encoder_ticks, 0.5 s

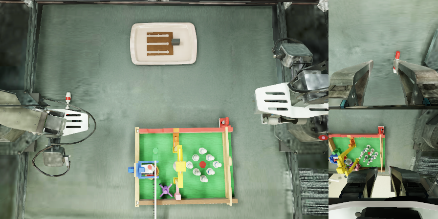R joints -1 -28 16 9 97 91, -33 -244 293, -15 8 -98, 0 -100 -8, 21. L joints -10 -18 50 9 61 75, -2 255 86, 15 2 -99, 0 100 2, 35. Camera -116 -4 858, 18 -2 -98, 0 -100 2
2036,1731,2230,2154,3149,3079,21,1931,1840,2611,2154,2741,2902,35

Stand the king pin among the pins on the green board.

2034,1696,2165,2089,3266,3064,22,1918,1846,2688,2169,2647,2879,35
